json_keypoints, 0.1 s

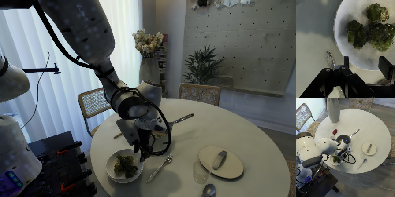R 424 -145 105, -15 10 -98, 6 99 9, 51. Camera 181 -579 590, 52 76 -39, 82 -57 -2
{"arm": {"points": [441.3, -156.7, 222.8, 421.3, -180.5, 101.6, 425.8, -110.0, 107.8]}}

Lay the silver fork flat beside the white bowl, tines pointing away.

{"arm": {"points": [498.9, -180.9, 203.1, 498.2, -204.7, 82.5, 489.0, -151.8, 84.1]}}
